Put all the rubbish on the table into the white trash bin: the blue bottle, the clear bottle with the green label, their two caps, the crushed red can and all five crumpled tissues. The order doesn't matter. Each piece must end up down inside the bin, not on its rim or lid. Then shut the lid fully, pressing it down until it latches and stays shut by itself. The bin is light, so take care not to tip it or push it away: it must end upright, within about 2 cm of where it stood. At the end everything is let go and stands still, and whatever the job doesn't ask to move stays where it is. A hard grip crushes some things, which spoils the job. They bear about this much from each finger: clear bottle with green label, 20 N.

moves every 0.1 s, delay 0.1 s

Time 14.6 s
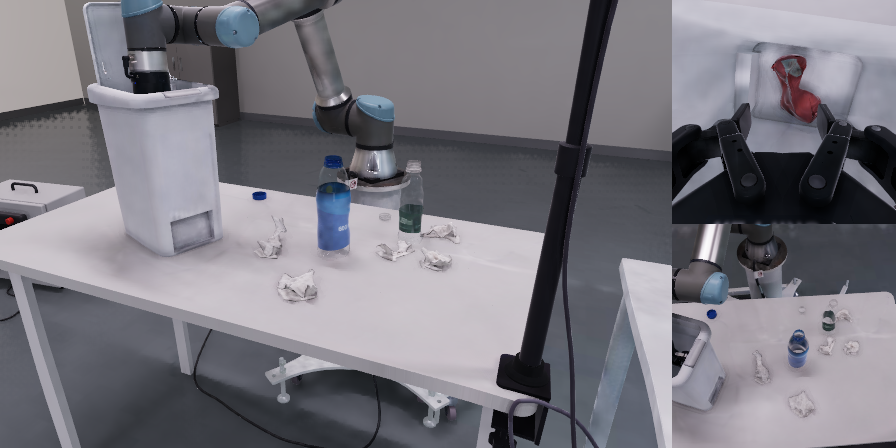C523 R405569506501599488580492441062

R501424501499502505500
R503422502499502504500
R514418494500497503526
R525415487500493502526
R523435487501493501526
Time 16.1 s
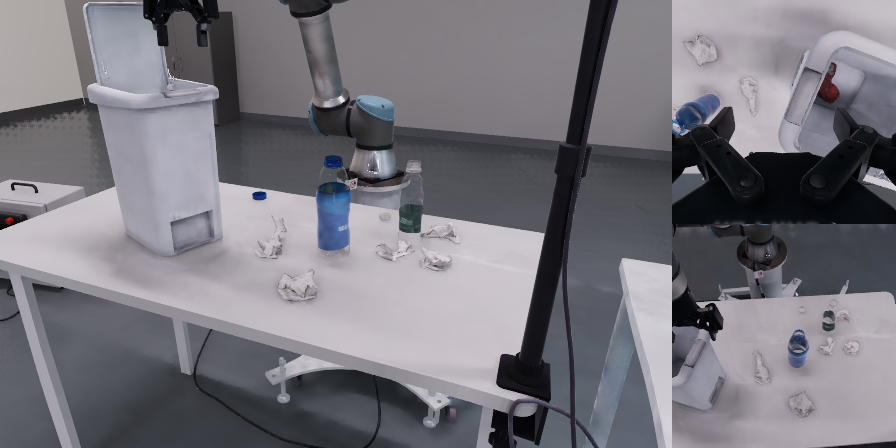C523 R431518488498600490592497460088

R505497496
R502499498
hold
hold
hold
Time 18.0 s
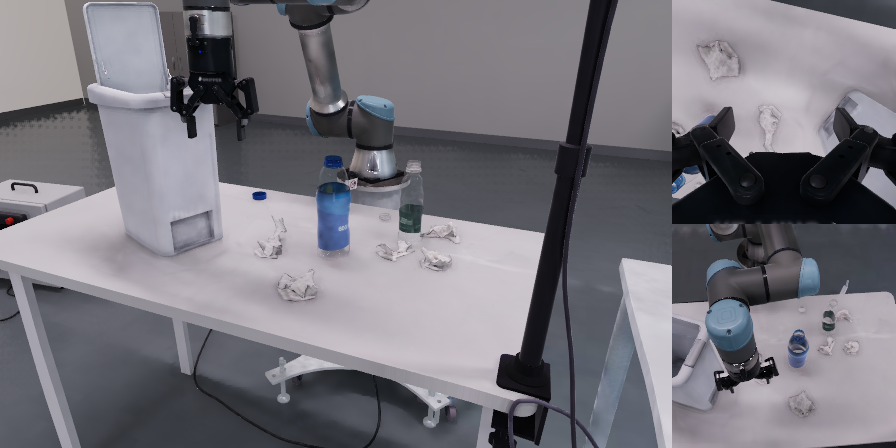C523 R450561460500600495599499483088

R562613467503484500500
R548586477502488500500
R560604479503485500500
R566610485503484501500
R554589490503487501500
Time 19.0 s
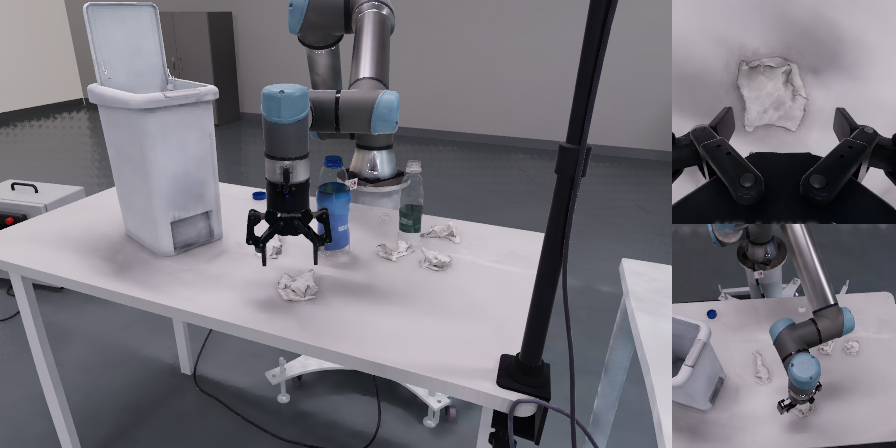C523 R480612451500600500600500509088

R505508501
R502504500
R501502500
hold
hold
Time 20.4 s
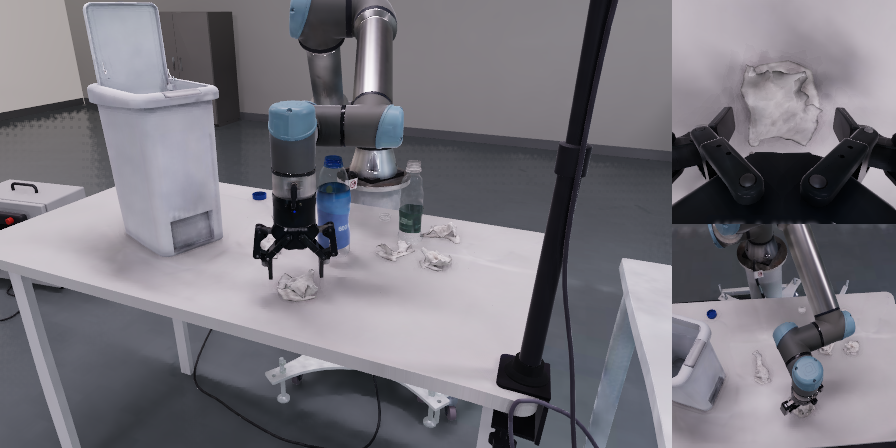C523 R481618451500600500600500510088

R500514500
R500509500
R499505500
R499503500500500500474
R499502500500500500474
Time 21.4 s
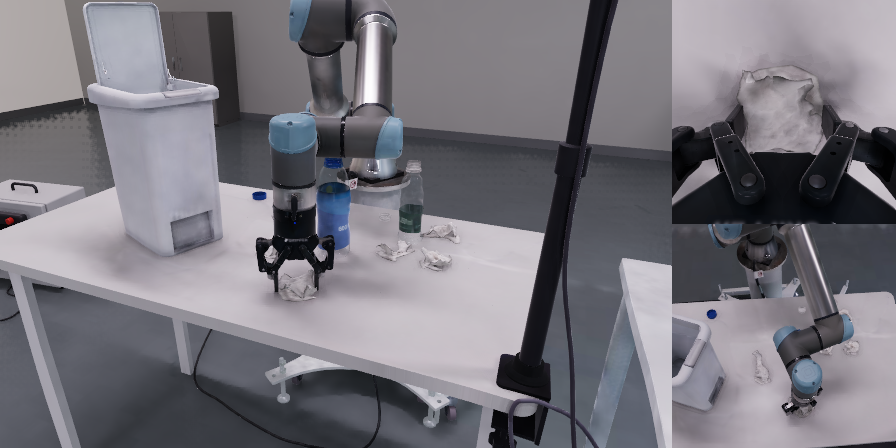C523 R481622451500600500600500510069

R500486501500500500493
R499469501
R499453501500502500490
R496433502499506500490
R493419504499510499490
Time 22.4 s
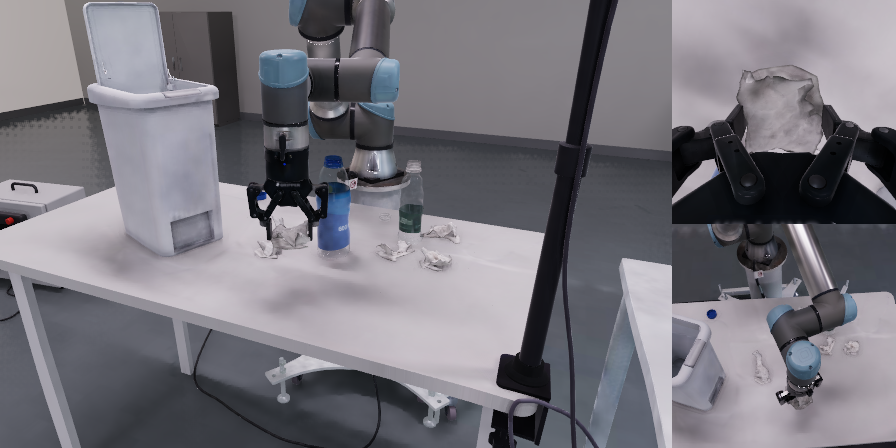C523 R478593454501600500600499498069

R483433517499511500490
R478432521499512500490
R475430525499512499490
R469425531499514499490
R474440526499511499490
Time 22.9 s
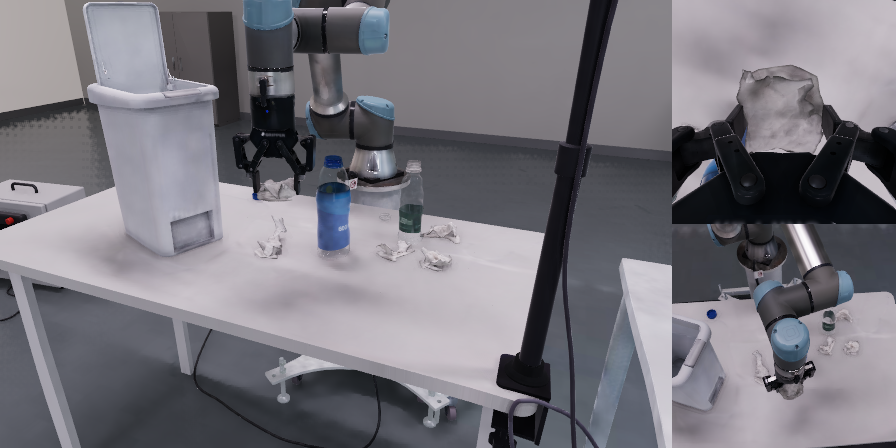C523 R472573460501600499599499485069

R471438529499512500490
R467438533499512500490
R461434539499514500490
R468446532499511500490
R464446536499512499490
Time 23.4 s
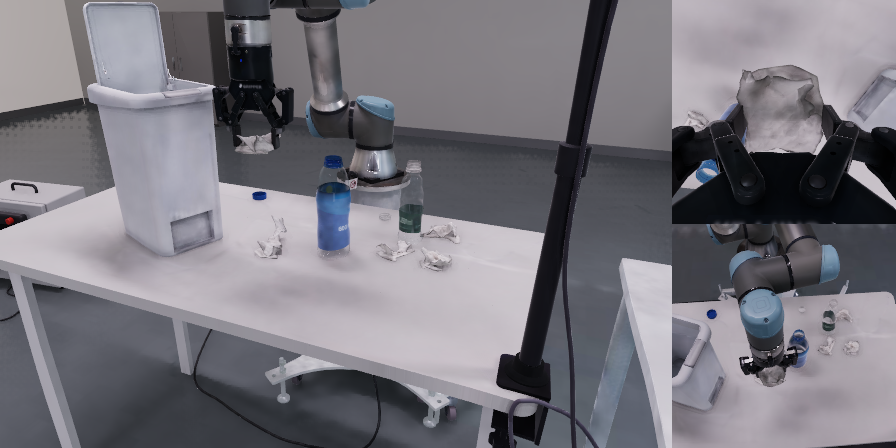C523 R462555469501600499596498472069

R461446539499512499490
R455443545499514499490
R450441551499515499490
R460453541499512500490
R458454543499512500490
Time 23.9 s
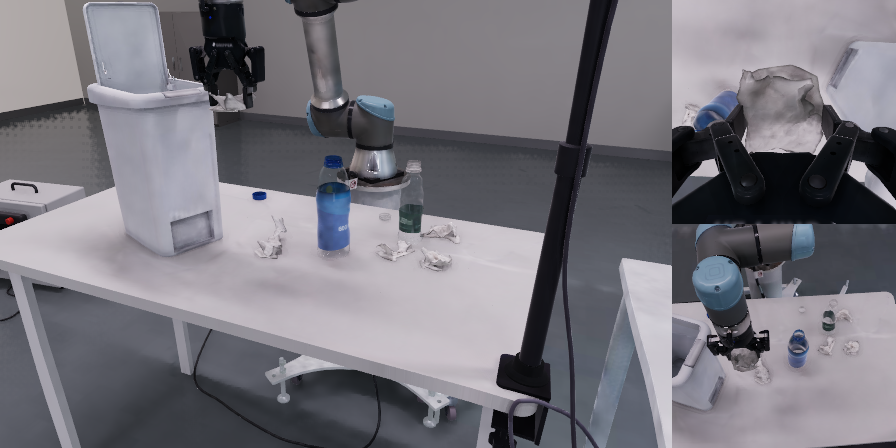C523 R449540481502600498591497459069

R456454545499512500490
R451451550499513500490
R446447555499515500490
R458458544499512500490
R457457545499512499490
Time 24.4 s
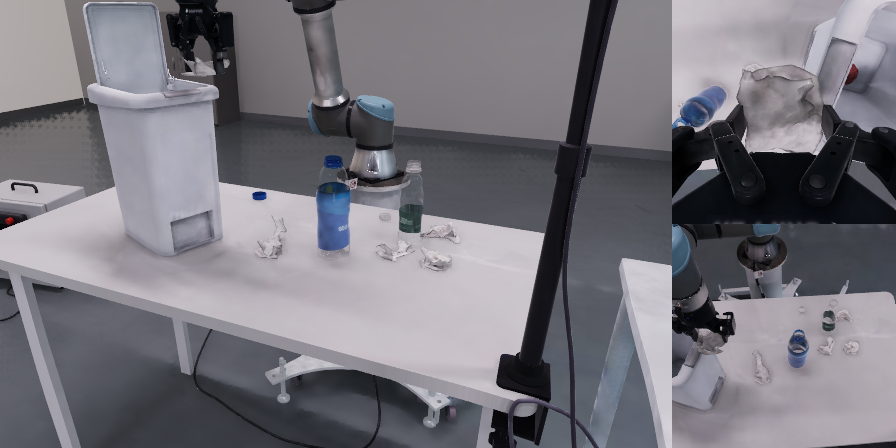C523 R434527495502600497585497448069

R455456546499512499490
R450452551499514499490
R446450555499515499490
R458461543499512500490
R463466538500510500490
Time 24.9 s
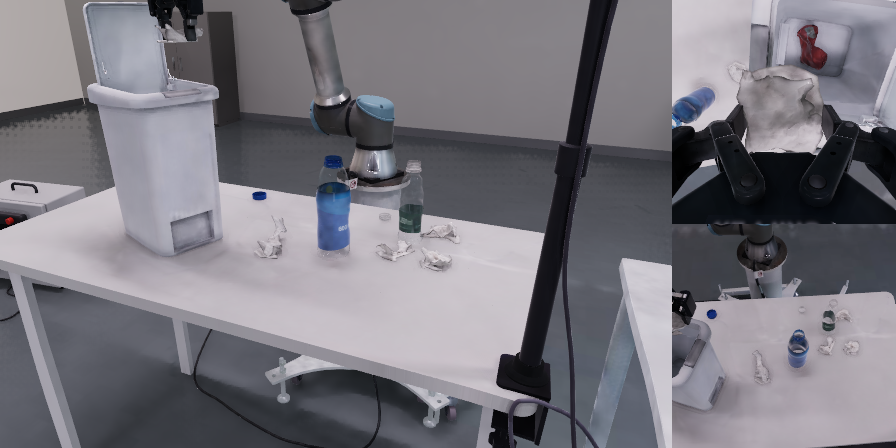C523 R420513509502600496577496437069

R468470533500509500490
R477478524500506500490
R485484517500504500490
R491490510
R496494506
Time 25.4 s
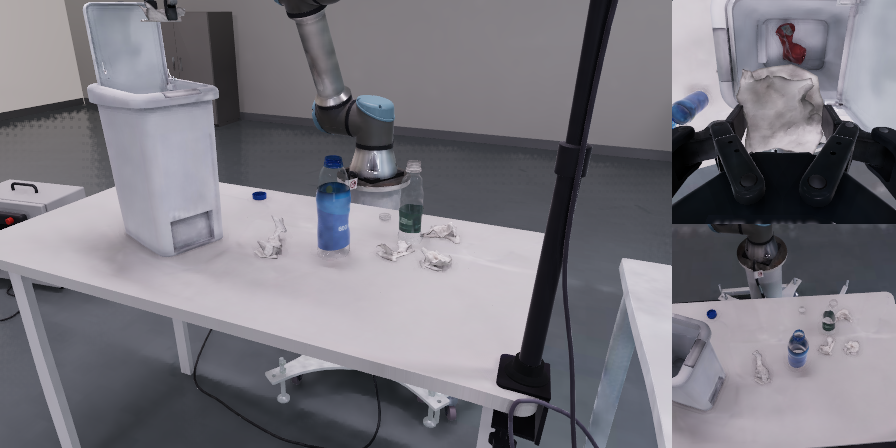C523 R412507516502600496573496431069

R498497503
R499498502
hold
hold
hold
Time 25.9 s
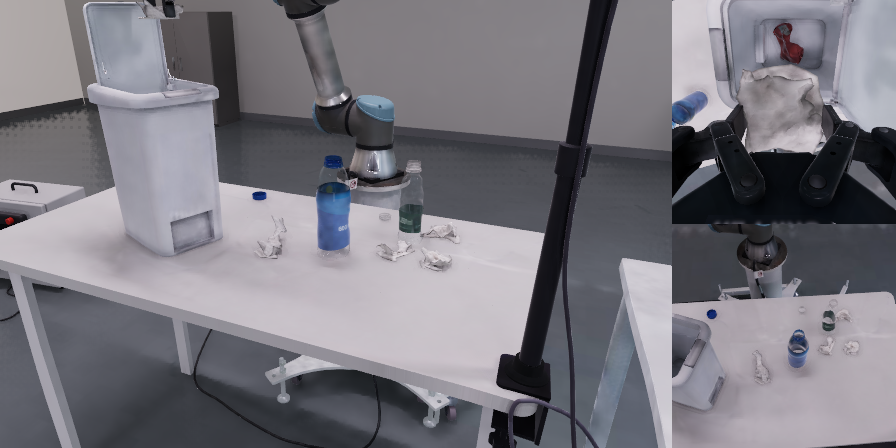C523 R412506517502600496572496431069

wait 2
R499506498
R494521493501501501490
R488544487503501501490
R482572481504501502490
R479600478506500503490
R478626479508500504490
R484604485506500504490
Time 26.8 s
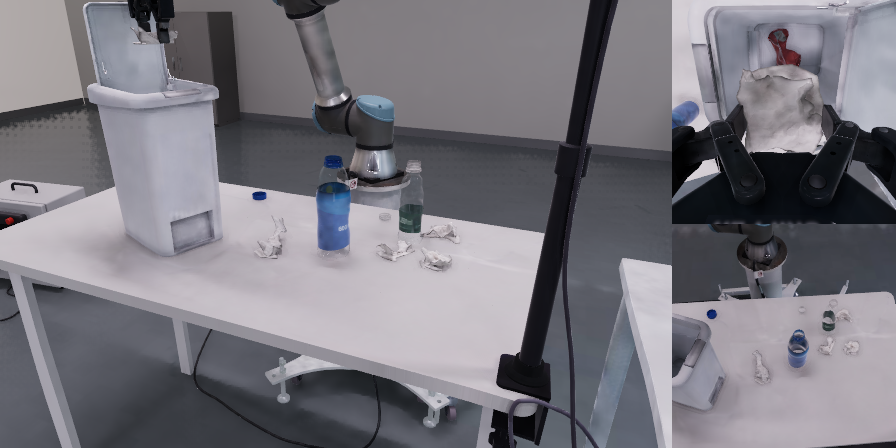C523 R407525512500600500572500431069

R487616491507500504490
R492625499507500504490
R495601502506500503490
R499610509506500504490
R504610516507500504490
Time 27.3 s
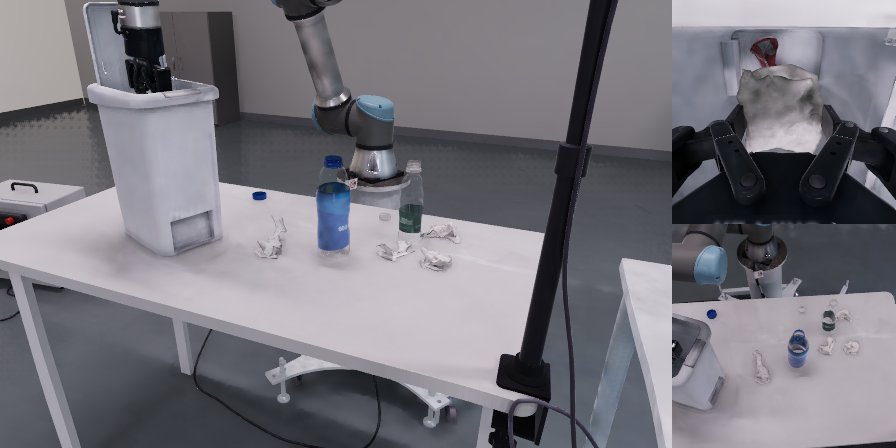C523 R404559511496600507572508431069

R507611521507500504490
R510601524506500504490
R509579521505500503490
R507553516503500502490
R505531510
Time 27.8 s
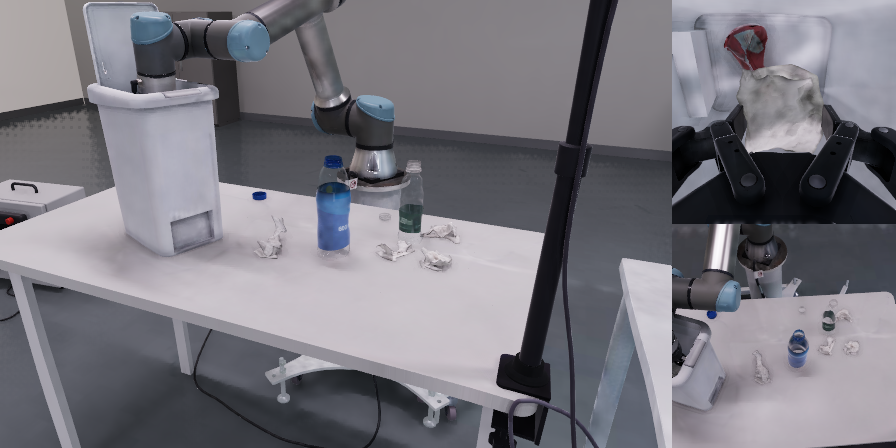C523 R405587516492599513571515432069

R503517505
R502508502
R501504501
R501502500
hold
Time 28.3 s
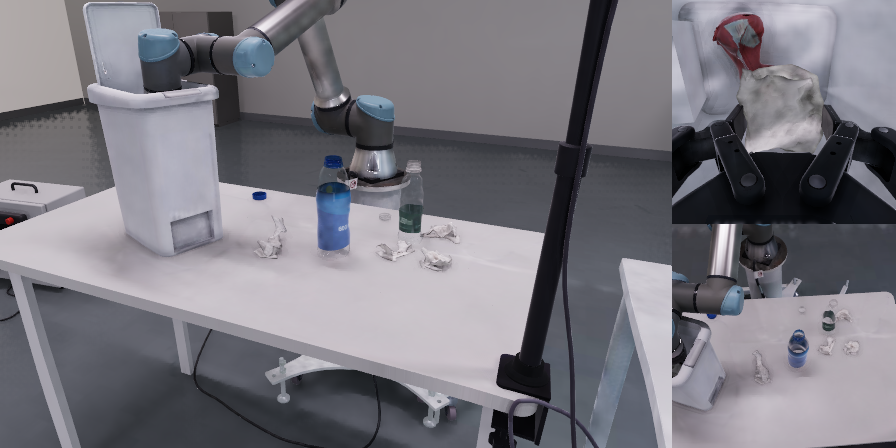C523 R406591518491599513571516432069

hold
hold
hold
R500498500500500500519
R500498500500500500519
R500497500500500500519
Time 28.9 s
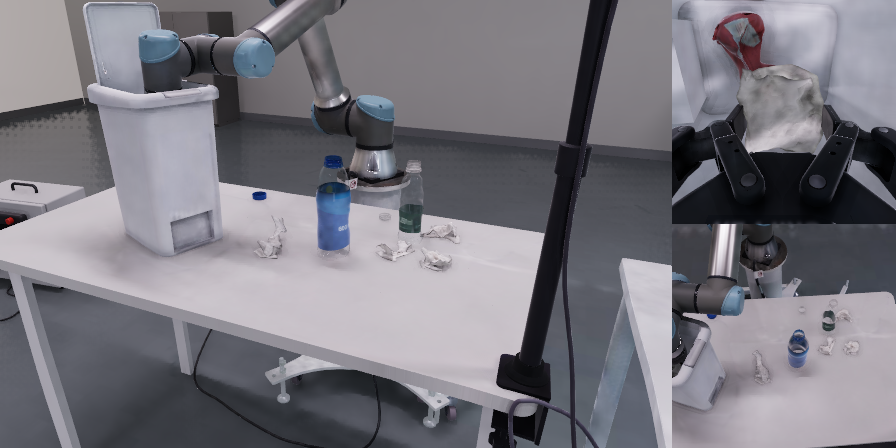C523 R406592518491599514571516432069

R500497500500500500519
R498488496499500500513
R497479493
R494459487497500499500
R493442483496500498500
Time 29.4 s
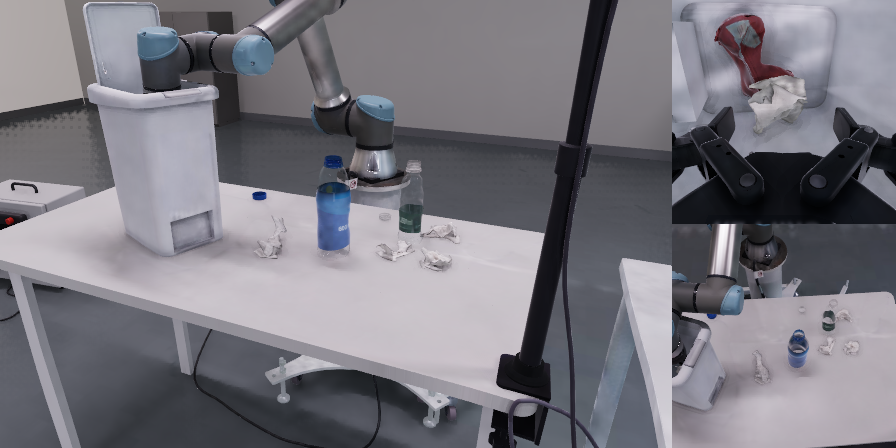C523 R406589517492599513571515432088

R493427482495500497500
R493417482495500497500
R495412485495500497500
R497409488495500497500
R499430493496500498500
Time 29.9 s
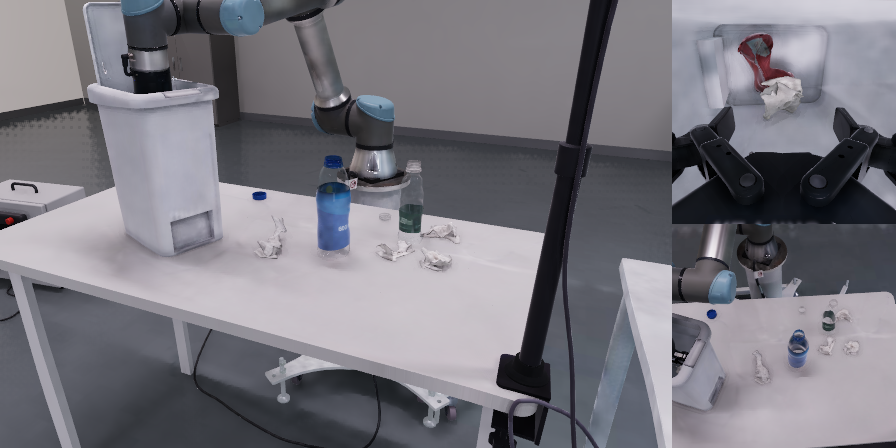C523 R404566511495599509572510431088

R500429496496500498500
R502427498497500498500
R507421498497502499492
R513416498498504499492
R527420495498509500492
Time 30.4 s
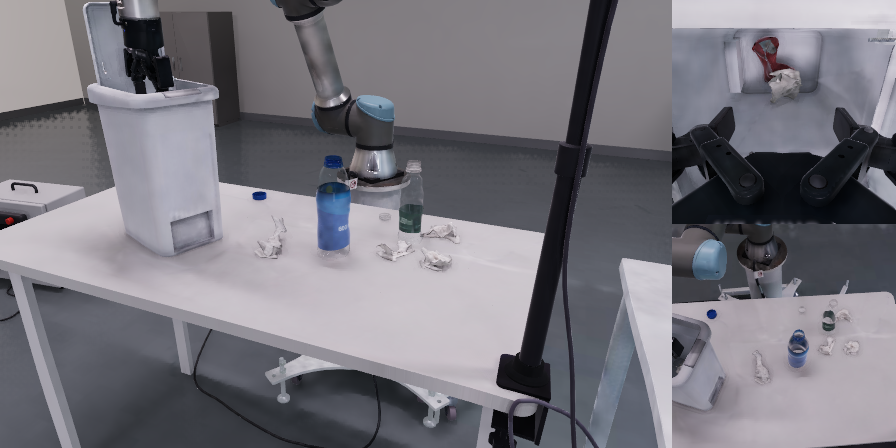C523 R405544510497600506571506430088

R541424491499513500490
R555432488499516500500
R564438486499518500500
R562449487499516500500
R557457488499515500500
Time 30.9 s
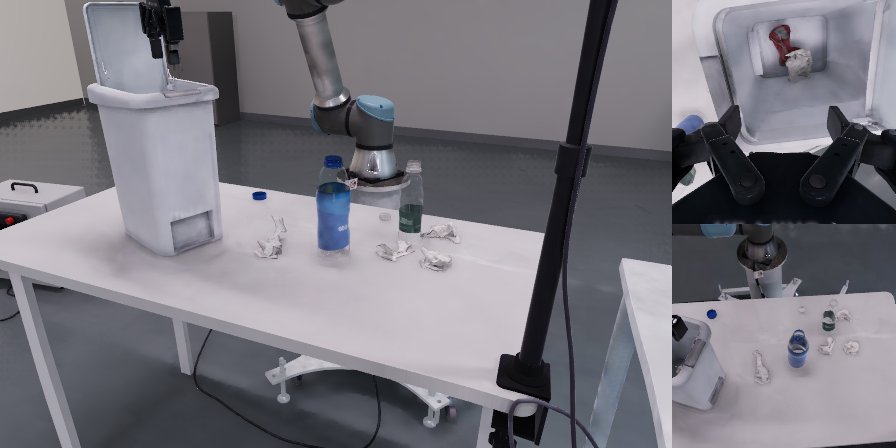C523 R419523506498600505560505420078

R541470492499510500500
R526481495499507500500
R515489498499504500500
R507494499
R504496500
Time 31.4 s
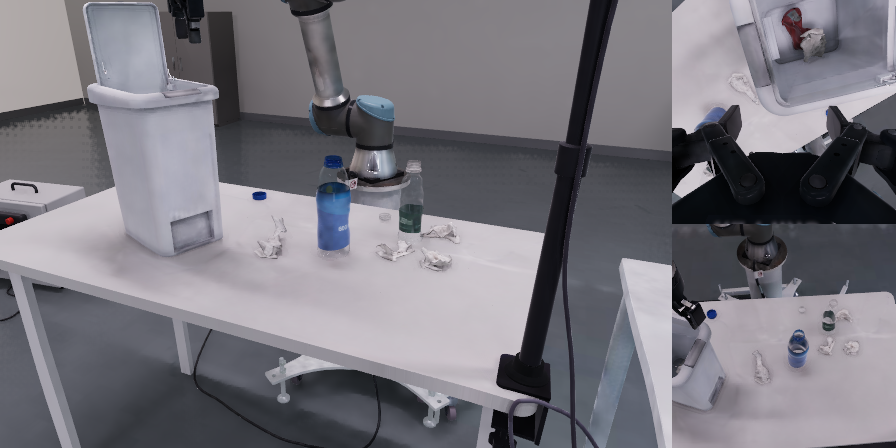C523 R429516504498600505553505415078

R502497500
R501498500
hold
hold
hold
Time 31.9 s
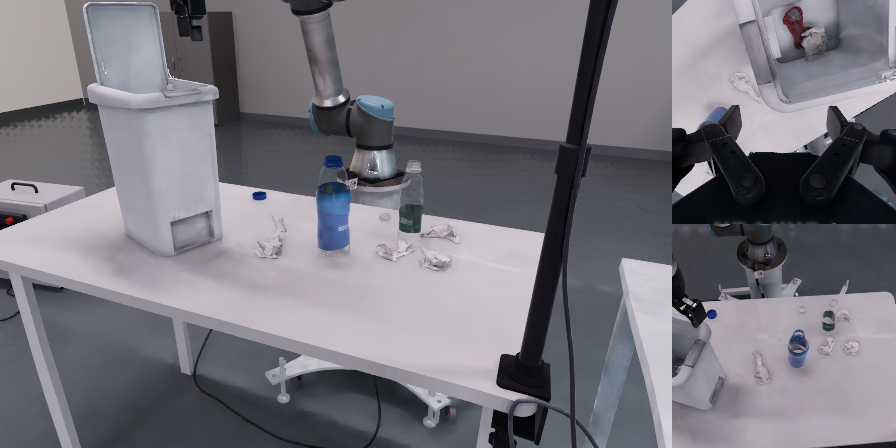C523 R429516504498600504553504415078

hold
R501502498
R505508491500501500500
R513516481500503501500
R523528469500506501500
R535540456499509501500
R547551446499512501500
R560562437499515501500
R573572432499517500500
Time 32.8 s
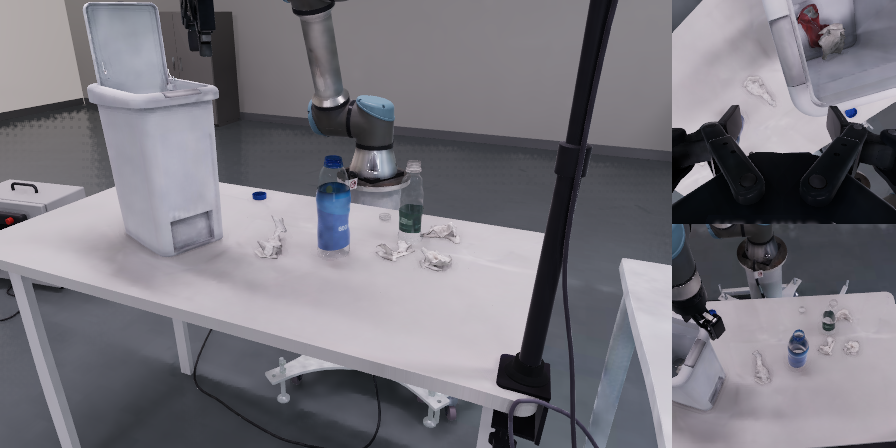C523 R439525493497600503545504411078

R586582430499519500500
R570566447499515500500
R579571449499516500500
R588577453499517500500
R572562464499514500500
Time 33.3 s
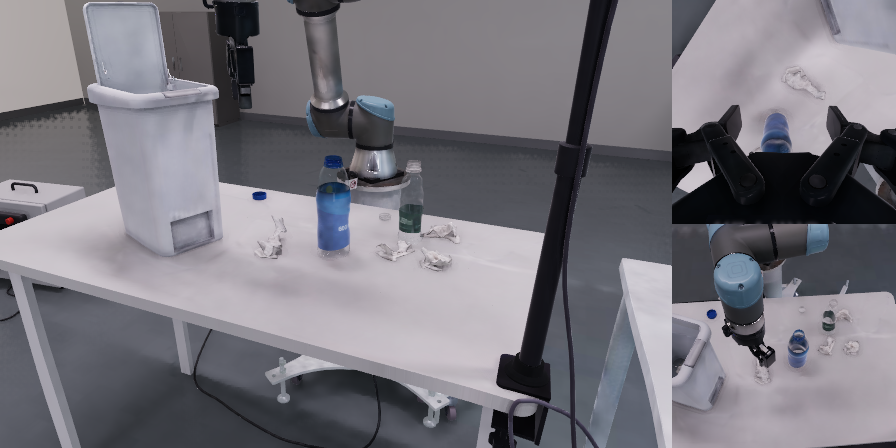C523 R462546475497600502529502404078

R585571465499516500500
R596578469499518500500
R578564477500515500500
R590572481500516500500
R599577488500518499500
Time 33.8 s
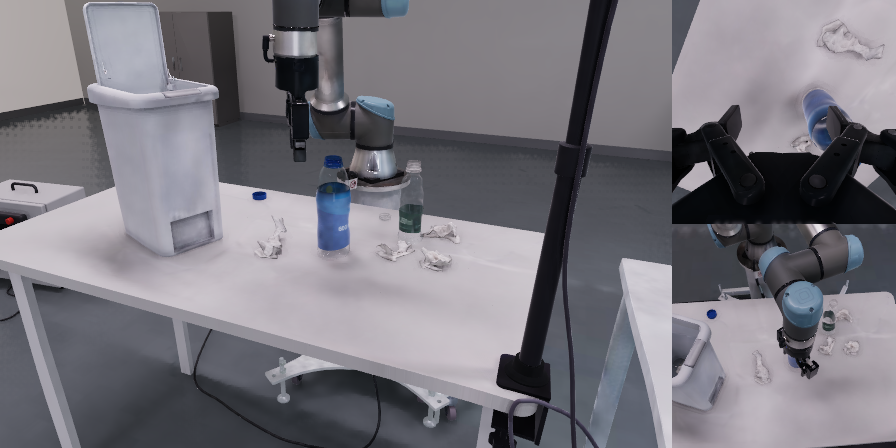C523 R487566465498600501513501401078

R580563493500514499500
R589569499499516499500
R593572506499517499500
R600577513499519499500
R579561513500515500500
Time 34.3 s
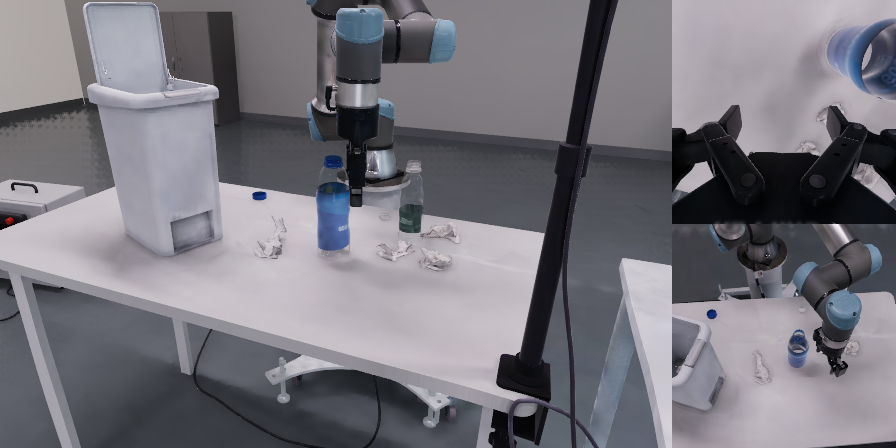C523 R515586464499600500496500400078

R578560518500515500500
R574558523500514500500
R574557527500514499500
R570555530500514499500
R561549529501513499500
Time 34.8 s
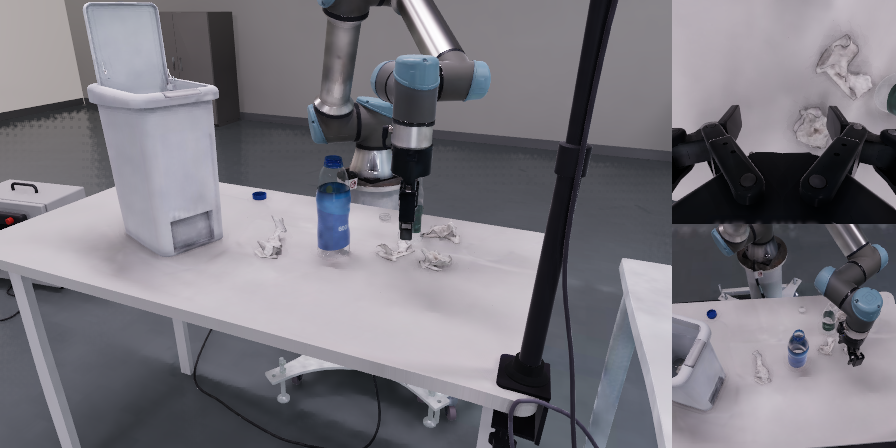C523 R538604470499600499480499402078

R549540526501511499500
R535530521501508500500
R522520514501505500500
R512513509
R506508505
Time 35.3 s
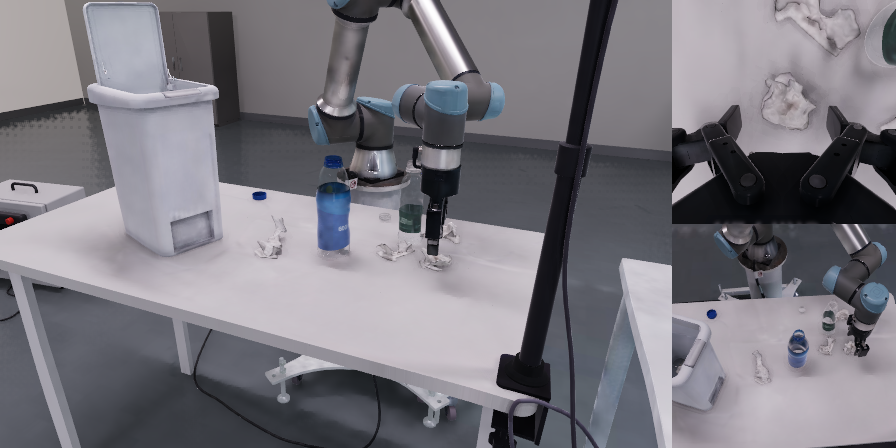C523 R550613476500600500471500404078

R503505503
R501504502
R500503502
R500502501
hold
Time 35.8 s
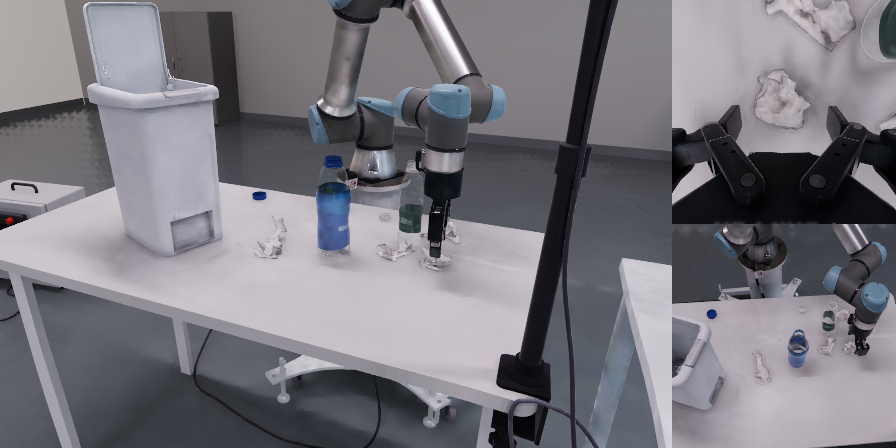C523 R551614477500600500471500404078

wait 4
R500505500
R500511500
R500517500
R499520500
R499518500
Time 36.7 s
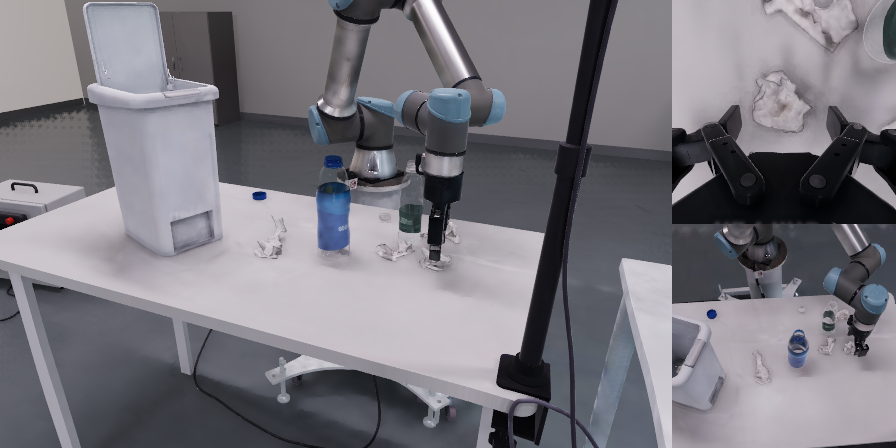C523 R551617477500600500471500404078

R500515500
R499510500500500500460
R500507500500500500460
R499504500500500500460
R499503500
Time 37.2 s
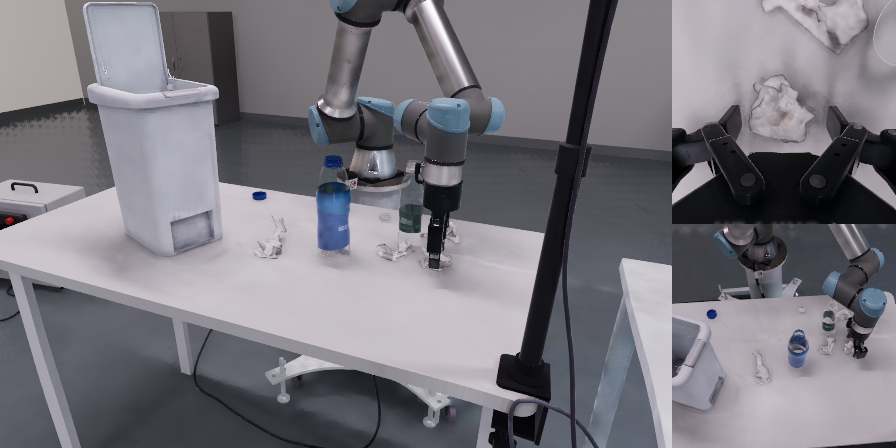C523 R551620477500600500471500404067

R499502500500500500460
R500501500500500500473
R500501501500500500477
R500501501500500500478
R500501501500500500478
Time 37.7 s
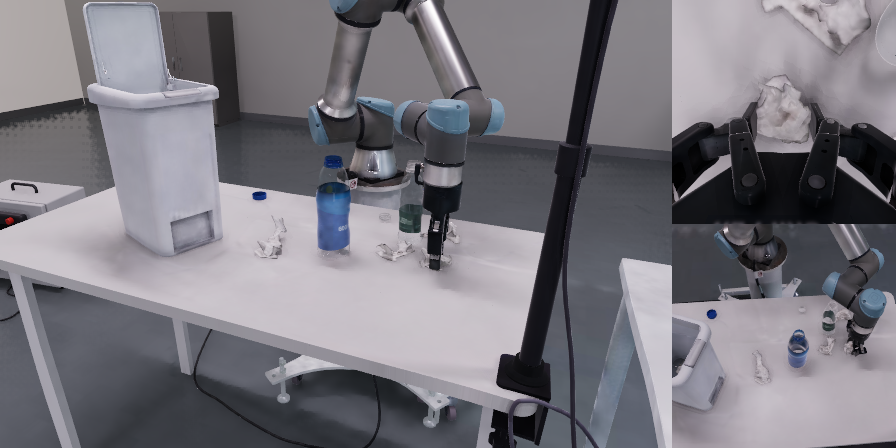C523 R551621477500600500471500404048

R500500501500500500478
R499493500
R498486499
R488475492
R478464483
R465452475
R454443469
R445436468
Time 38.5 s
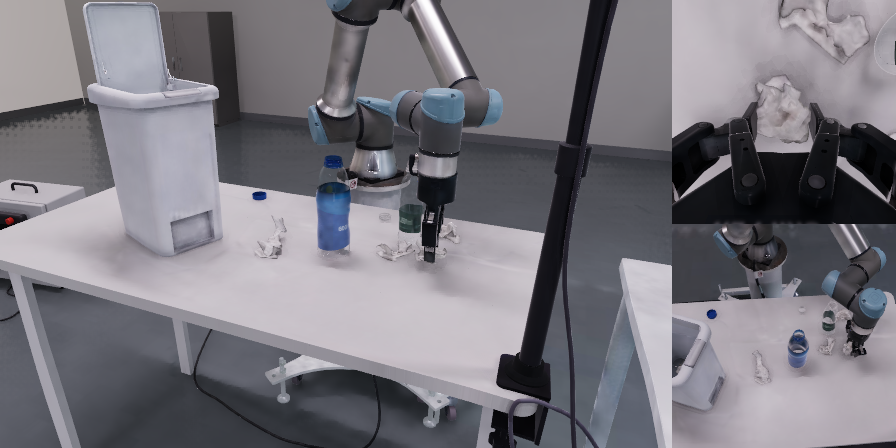C523 R545612473500600501471501404048

R455448475
R452446476
R448443480
R442438482
R453449487
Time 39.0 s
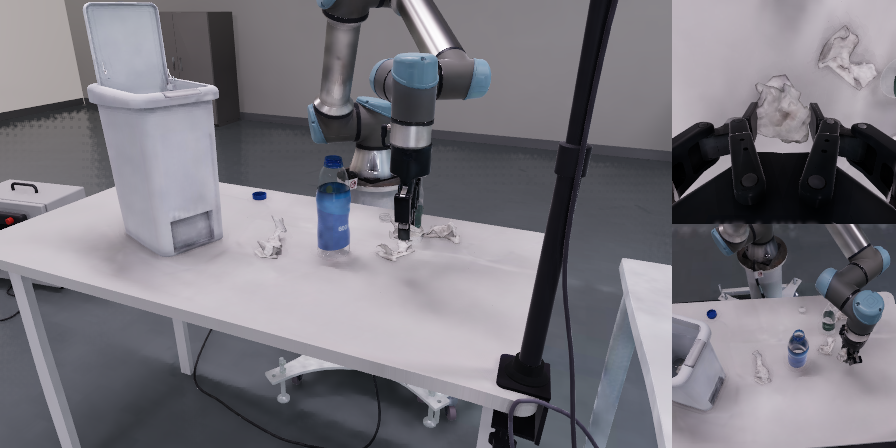C523 R530596465500600501471501404048

R449447494499495500490
R445445500499491500490
R438442511499486500490
R433439521499482500490
R447452519500485500490
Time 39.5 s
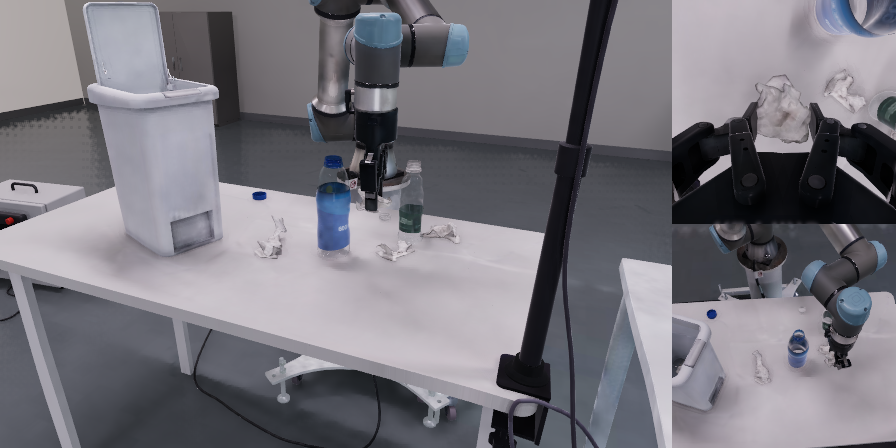C523 R513580465500600500479500402048

R446453527500484500490
R445453533500483500490
R440450539500481500490
R452460532499485500490
R450458535499483500490
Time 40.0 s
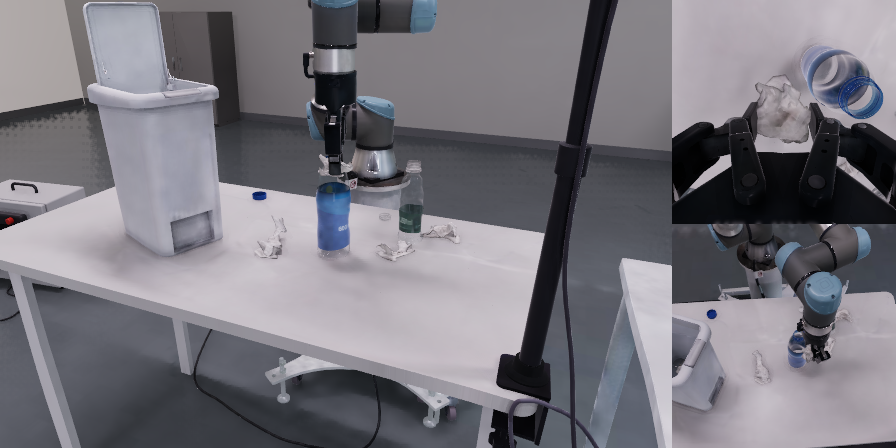C523 R496567474500600501497501400048

R447456537499483500490
R441452542499481500490
R452461533499485500490
R449458536500484500490
R447457537500483501490
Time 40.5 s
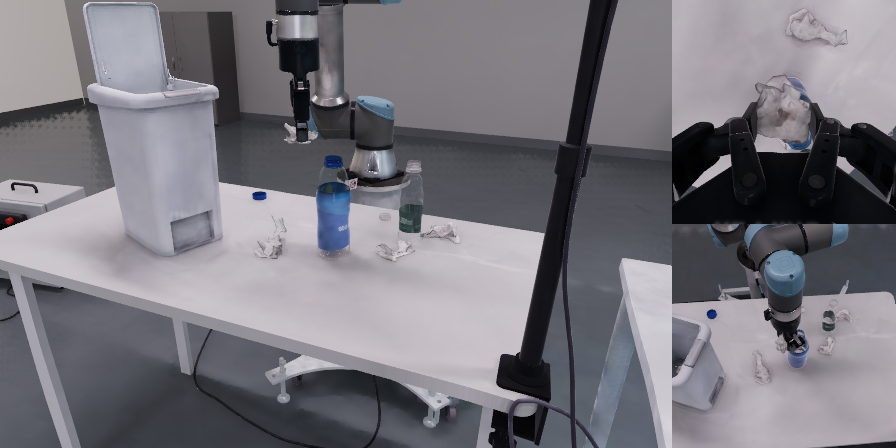C523 R481555484500600500514500401048

R441452542500480501490
R453461534499484501490
R450458536499483500490
R447456538499483500490
R441452542500481500490
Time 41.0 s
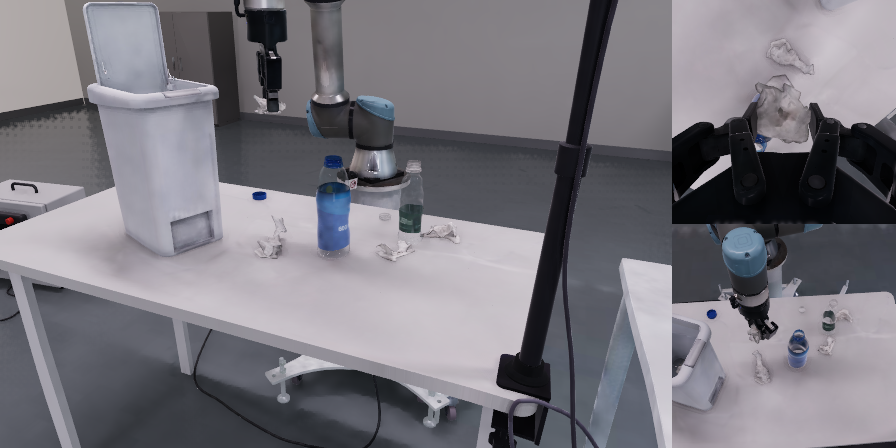C523 R465543495500600500532500405047

R453461534500485500490
R450458536500484500490
R447456538500483500490
R441452542499481500490
R452461534499484500490
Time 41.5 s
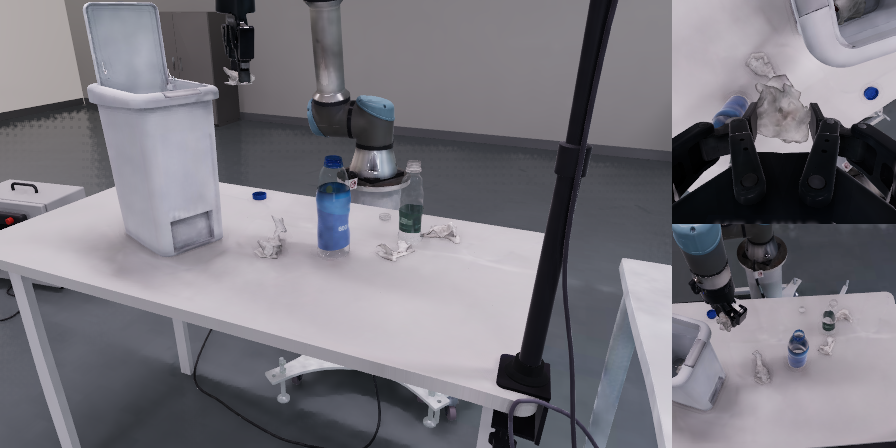C523 R449530506500600500548500412047

R449460536499483500490
R447459538500482501490
R441454541500481501490
R444456540500482501490
R448459537500483500490
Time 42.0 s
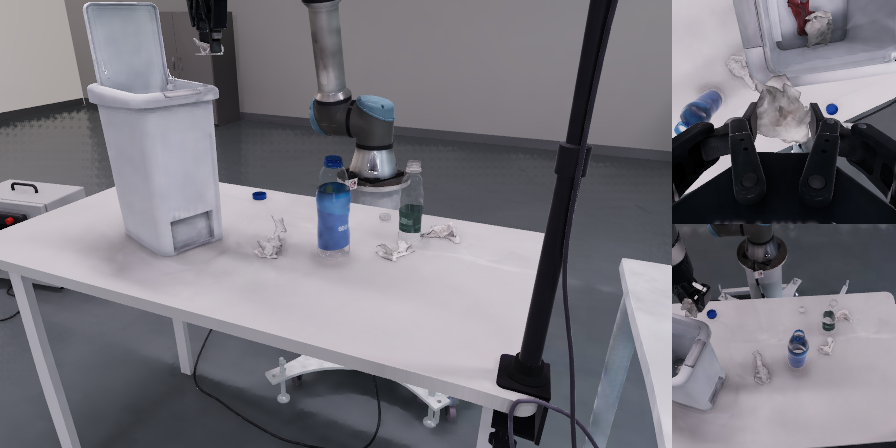C523 R432518517500600500564500423047

R463470527500488500490
R476480518500492500490
R487489510500496500490
R494494505
R497497502
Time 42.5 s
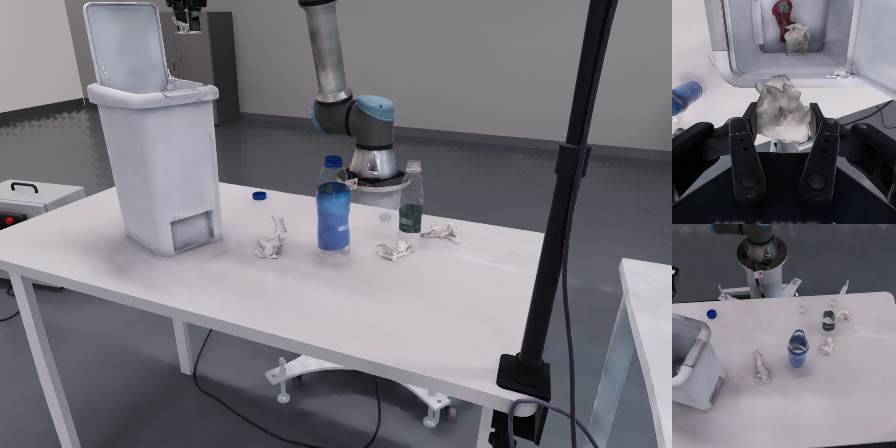C523 R423511523500600500571500430047

R499498501
hold
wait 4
R498505498
R491519491
R481541483500500502490
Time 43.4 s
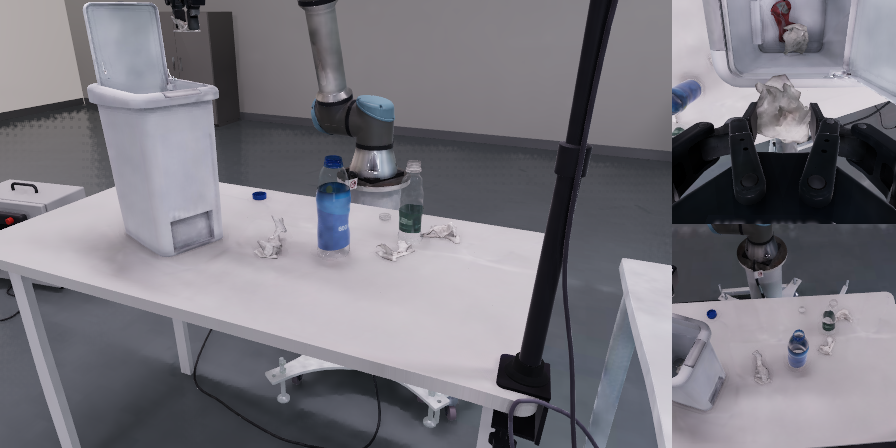C523 R423511523500600500571500430047

R470567474
R461593469500500504490
R456615468501500505490
R465595476501500504490
R465607480501500504490
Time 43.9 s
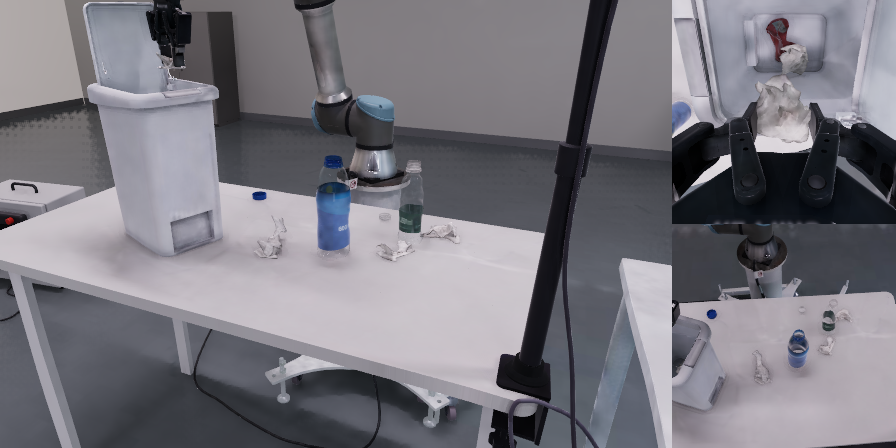C523 R413535515496600500571503430047

R467615485501500504490
R468626490501500505490
R476601495500500504490
R480600500500500504490
R484593505500500503490
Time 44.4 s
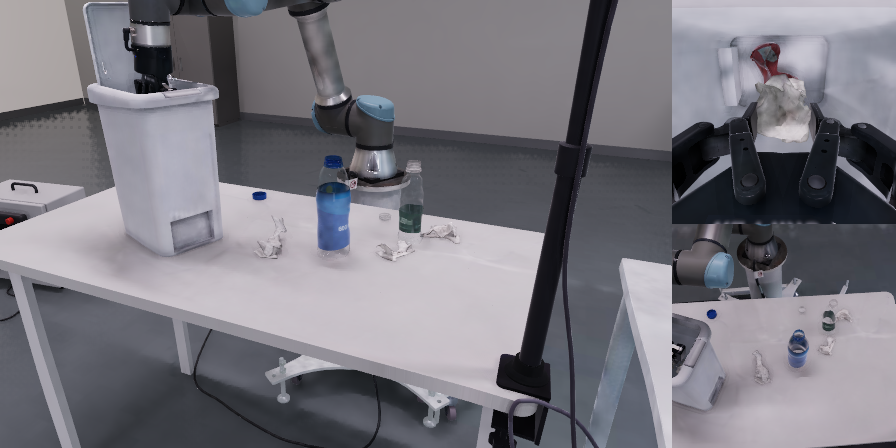C523 R404567511492600500571506430047

R487585508501500503490
R491569508
R494547507
R497528505
R498515503
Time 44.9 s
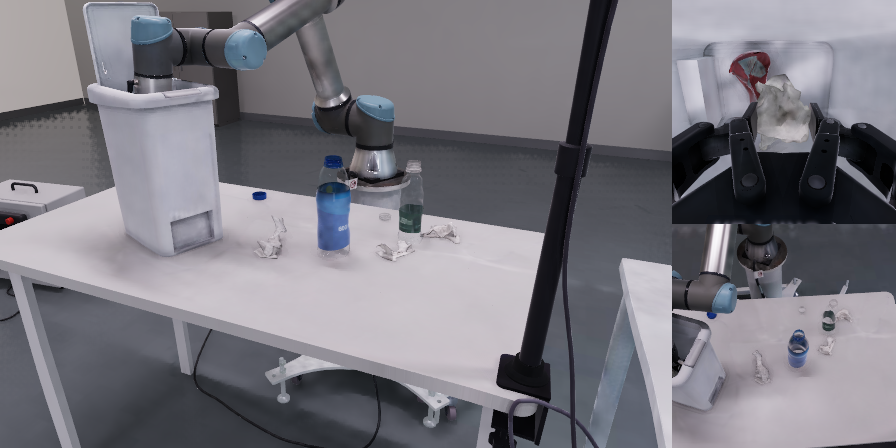C523 R401587512489599501571508430047

R499508502
R500504501
hold
hold
R500498499
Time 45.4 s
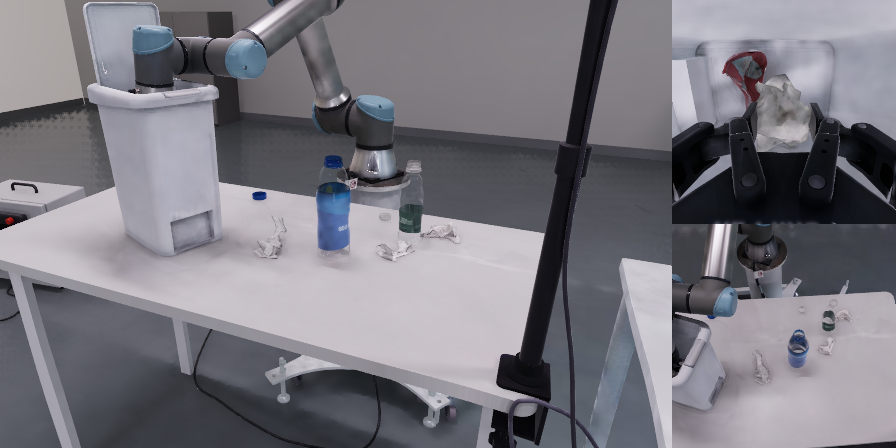C523 R400590513489599501571509430047

R500498499
R500498499
R500498499
R500498499
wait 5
R500500500500500500528
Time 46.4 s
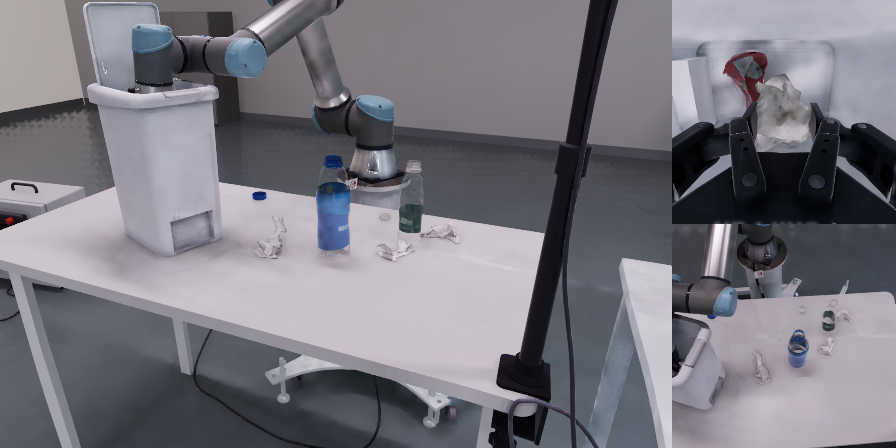C523 R400589513489599501571509430047

R500499500500500500528
R500499500500500500528
R500498500500500500528
R502488498500500500524
R503477497499500499509
